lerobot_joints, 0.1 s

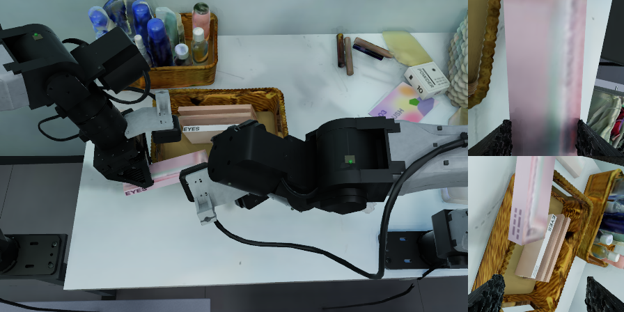R joints 85 92 78 -42 28 -44, 114 -4 195, 51 44 -74, 67 32 66, 61. L joints -52 85 68 -64 28 19, 109 128 144, -30 -39 -87, -90 -19 39, 46. Camera -120 5 716, 41 -4 -91, -2 -100 3
{"right_j1.pos": 85.2, "right_j2.pos": 91.8, "right_j3.pos": 77.8, "right_j4.pos": -42.2, "right_j5.pos": 28.4, "right_j6.pos": -43.5, "right_grip.pos": 65, "left_j1.pos": -52.3, "left_j2.pos": 85.3, "left_j3.pos": 67.6, "left_j4.pos": -63.6, "left_j5.pos": 28.2, "left_j6.pos": 19.2, "left_grip.pos": 49}

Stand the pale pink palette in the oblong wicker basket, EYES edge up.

{"right_j1.pos": 92.5, "right_j2.pos": 89.2, "right_j3.pos": 70.2, "right_j4.pos": -25.1, "right_j5.pos": 40.7, "right_j6.pos": -49.1, "right_grip.pos": 66, "left_j1.pos": -49.7, "left_j2.pos": 89.7, "left_j3.pos": 74.0, "left_j4.pos": -65.4, "left_j5.pos": 33.8, "left_j6.pos": 7.4, "left_grip.pos": 42}
